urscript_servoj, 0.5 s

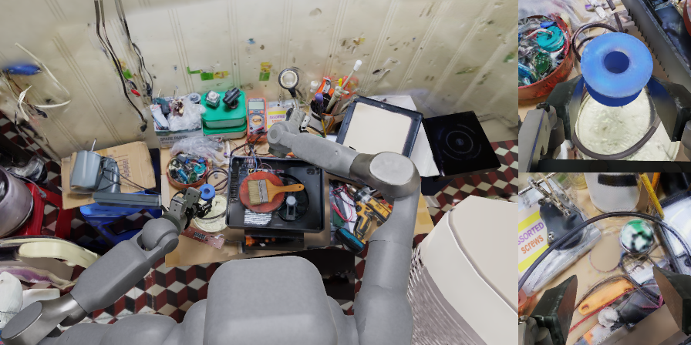R joints 29 68 -86 69 152 4 63, 702 -174 156, 50 -29 -82, -50 -87 0, 64. L joints 42 -28 18 -119 -65 31 -22, 481 173 141, 67 -32 -67, -45 -89 -3, 51. Camera 5 19 1322, 43 -3 -90, -5 -100 1
servoj([0.5089, 1.1947, -1.4933, 1.1991, 2.6479, 0.0713, 1.0978]) # right
rq_move(70) # right
servoj([0.7377, -0.4857, 0.3057, -2.0783, -1.1266, 0.5367, -0.3918]) # left
rq_move(107) # left

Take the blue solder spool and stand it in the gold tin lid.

servoj([0.3391, 1.2892, -1.3707, 0.9104, 2.6123, 0.1105, 1.1559]) # right
servoj([0.7595, -0.6048, 0.3833, -2.0643, -1.2244, 0.4769, -0.7107]) # left
rq_move(139) # left
